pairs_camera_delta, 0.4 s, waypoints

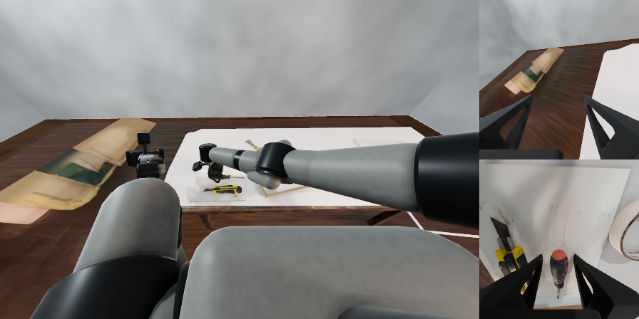R -115 93 709, 1 70 71, -3 -71 70, 52. L -445 -28 640, -55 -29 78, 83 -10 55, 89. Base. Camera 593, -2 -69 -72

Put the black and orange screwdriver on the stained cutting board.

R: position x=-3 y=-7 z=-11 rotation rx=-0.2 ry=-0.1 rz=-0.3 grip=+1 | L: position x=+0 y=+0 z=+0 rotation rx=-0.7 ry=-0.1 rz=-0.1 | base forward=+0 left=+0 turn_left=+0.0
